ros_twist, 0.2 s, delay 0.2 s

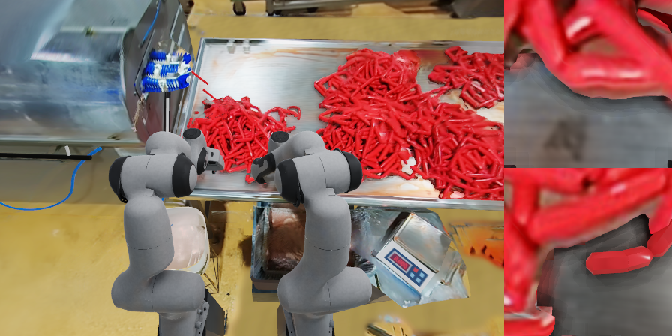R 543 -134 53, -1 1 -100, 1 -100 -1, 0. L 565 197 51, -1 -1 -100, -2 -100 1, 78. Camera -149 -47 1242, 52 2 -85, 0 -100 -2

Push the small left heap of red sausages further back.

right_twist: {linear: {x: -0.002, y: -0.001, z: 0.001}, angular: {x: 0.00, y: 0.00, z: 0.00}}
right_gripper: {position: 0.000}
left_twist: {linear: {x: 0.000, y: 0.000, z: 0.002}, angular: {x: 0.00, y: 0.00, z: 0.00}}
left_gripper: {position: 0.078}
